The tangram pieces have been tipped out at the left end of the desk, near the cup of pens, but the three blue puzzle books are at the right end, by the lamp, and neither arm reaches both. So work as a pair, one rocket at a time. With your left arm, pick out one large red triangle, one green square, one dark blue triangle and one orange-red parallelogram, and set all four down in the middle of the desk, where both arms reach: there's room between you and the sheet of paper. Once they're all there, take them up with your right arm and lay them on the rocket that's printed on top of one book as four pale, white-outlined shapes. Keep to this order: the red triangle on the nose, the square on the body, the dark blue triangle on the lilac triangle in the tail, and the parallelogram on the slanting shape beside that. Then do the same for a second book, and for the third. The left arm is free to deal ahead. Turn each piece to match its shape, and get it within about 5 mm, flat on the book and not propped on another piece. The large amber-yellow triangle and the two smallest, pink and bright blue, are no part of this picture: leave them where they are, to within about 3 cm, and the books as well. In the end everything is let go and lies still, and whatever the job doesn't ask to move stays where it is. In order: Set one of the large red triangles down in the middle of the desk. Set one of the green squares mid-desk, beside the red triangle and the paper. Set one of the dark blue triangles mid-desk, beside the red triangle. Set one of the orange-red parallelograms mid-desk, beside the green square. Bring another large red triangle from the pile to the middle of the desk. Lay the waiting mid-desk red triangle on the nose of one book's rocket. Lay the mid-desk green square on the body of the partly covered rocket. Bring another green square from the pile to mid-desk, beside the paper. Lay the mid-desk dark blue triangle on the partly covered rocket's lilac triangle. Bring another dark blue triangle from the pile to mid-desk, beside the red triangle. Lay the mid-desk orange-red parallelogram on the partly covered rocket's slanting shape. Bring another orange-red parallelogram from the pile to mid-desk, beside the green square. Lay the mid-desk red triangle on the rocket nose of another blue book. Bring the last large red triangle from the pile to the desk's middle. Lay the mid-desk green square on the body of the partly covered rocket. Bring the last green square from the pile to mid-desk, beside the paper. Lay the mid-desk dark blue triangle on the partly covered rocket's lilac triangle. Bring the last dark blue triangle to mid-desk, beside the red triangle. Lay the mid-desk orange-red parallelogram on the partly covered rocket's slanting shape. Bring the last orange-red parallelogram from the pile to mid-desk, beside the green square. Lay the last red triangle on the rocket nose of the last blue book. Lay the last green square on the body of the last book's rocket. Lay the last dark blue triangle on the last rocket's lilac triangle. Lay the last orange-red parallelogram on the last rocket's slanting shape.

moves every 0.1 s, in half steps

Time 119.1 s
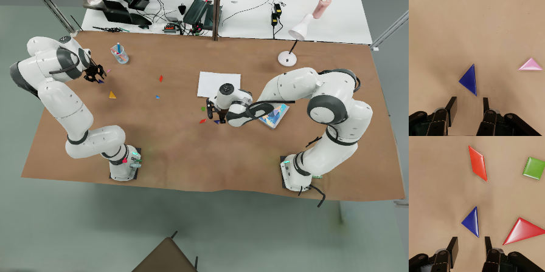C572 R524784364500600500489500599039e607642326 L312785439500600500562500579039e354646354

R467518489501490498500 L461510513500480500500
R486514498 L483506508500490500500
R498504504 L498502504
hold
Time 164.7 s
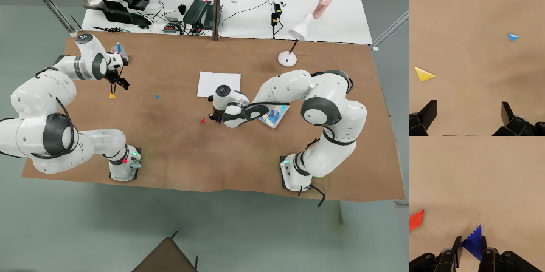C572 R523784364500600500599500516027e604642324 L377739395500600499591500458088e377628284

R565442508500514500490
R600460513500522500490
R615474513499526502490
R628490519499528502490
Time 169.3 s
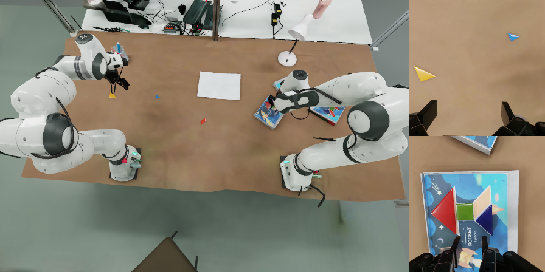C572 R609777379501600500579500439030e634627304 L377739395500600499591500458088e377628284

R373494483499508502500
R357500480500510500500
R357504480500510500500
R360500484500510500500
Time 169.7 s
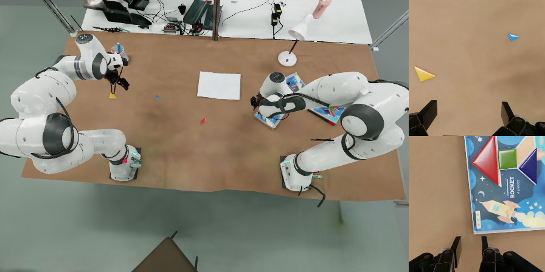C572 R583777376500600501576501434030e628628306 L377739395500600499591500458088e377628284

R360500484498510499500
R358500483498508499500
R358500483498508499500
R360502484501508498500
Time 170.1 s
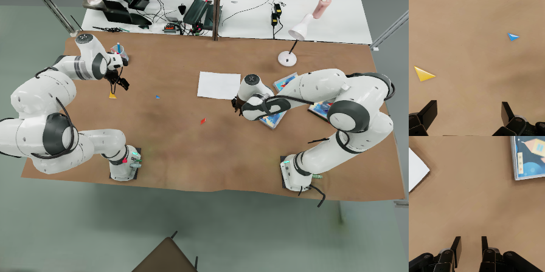C572 R549776372500600500571500429030e618633316 L377739395500600499591500458088e377628284

R360504484501508498500
R358514483500510500500
R359520486498510499500
R363526487499508497500
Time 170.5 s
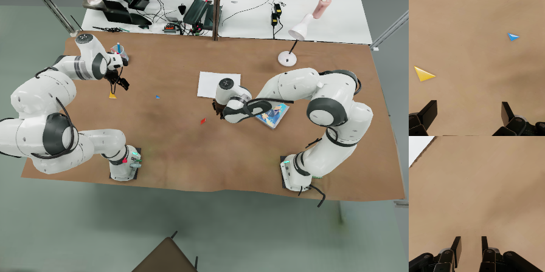C572 R519780367499600500566500425030e604642324 L377739395500600499591500458088e377628284

R364526488501508498500
R390524491501508498500
R413524493
R453518498
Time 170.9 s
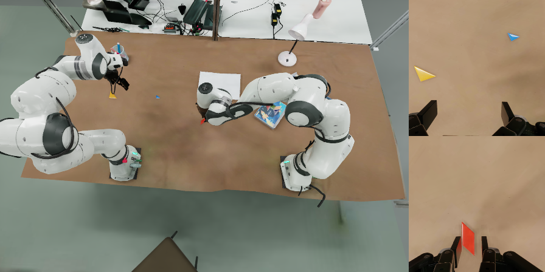C572 R498785365500600499563500422030e592653328 L377739395500600499591500458088e377628284

R476512500
R496502500
hold
hold
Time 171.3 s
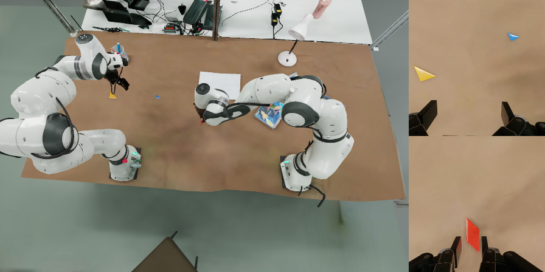C572 R496786365500600500563500422030e590656328 L377739395500600499591500458088e377628284

hold
hold
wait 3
R503510499
R503518499500502500500
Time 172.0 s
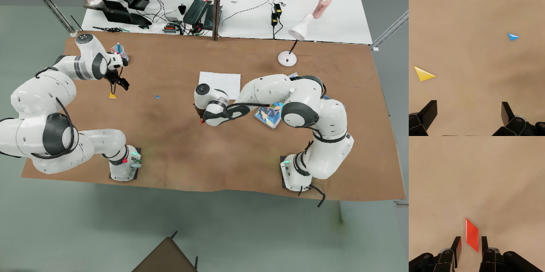C572 R497787365501600500563499422030e589656328 L377739395500600499591500458088e377628284

R500526500
R497528501
R499522502
R499518502
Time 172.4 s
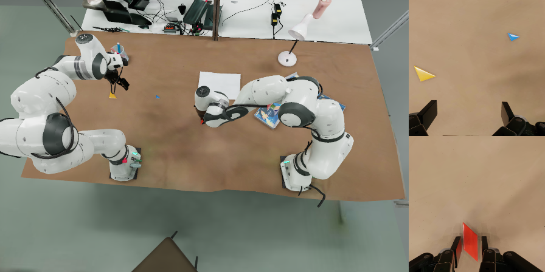C572 R497792365501600500562499422030e588658329 L377739395500600499591500458088e377628284

R497510501
R497506501
R497504501
hold
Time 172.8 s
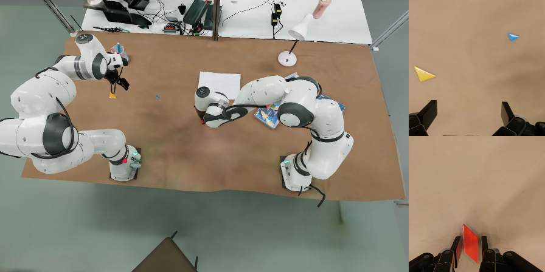C572 R497793365501600500562499422030e587659329 L377739395500600499591500458088e377628284

R498502499500500500469
R497502501502500501469
R499502502500500500472
R500502500500500500480
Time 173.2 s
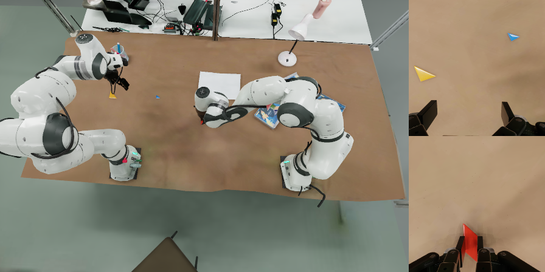C572 R497793365500600500562500422019e588658329 L377739395500600499591500458088e377628284

R500502500500500500480
R500502500500500500480
R500490500
R500480500
R506456501
R512438499
R540434503498504499490
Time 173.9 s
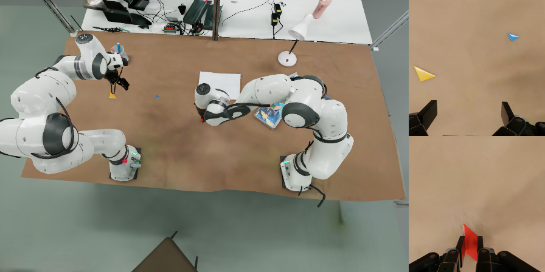C572 R498784366501600500562500421019e591654327 L377739395500600499591500458088e377628284

R563442507498508499490
R600462513499512502490
R619474515501514503490
R634490515501514503490
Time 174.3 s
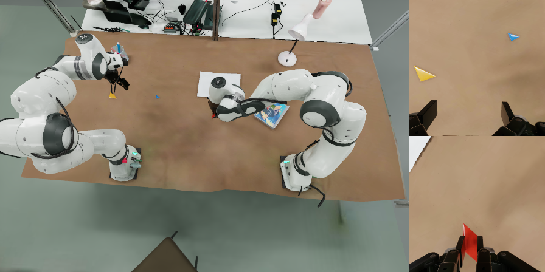C572 R519777370501600500554500416019e603642323 L377739395500600499591500458088e377628284

R632494519499514502490
R629496517499514502490
R630496520500514500490
R630496518502514501490
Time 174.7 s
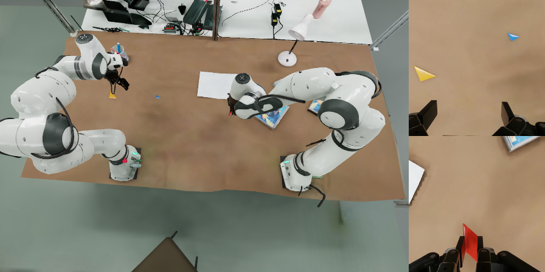C572 R547777374501600500544499410019e615634317 L377739395500600499591500458088e377628284

R630496518501514503490
R631496521501514503490
R631496521500516500490
R630496520500516500490
